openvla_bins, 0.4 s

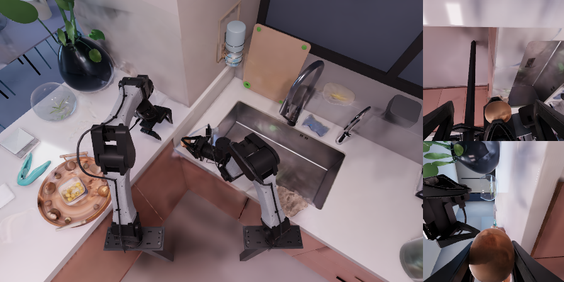R -105 5 1006, -90 -35 28, 7 51 86, 37. L -191 -45 993, 37 55 75, 49 -80 34, 81. Camera 968, 1 -49 -87

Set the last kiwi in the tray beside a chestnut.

118 123 131 128 128 129 84 146 135 132 126 129 127 213
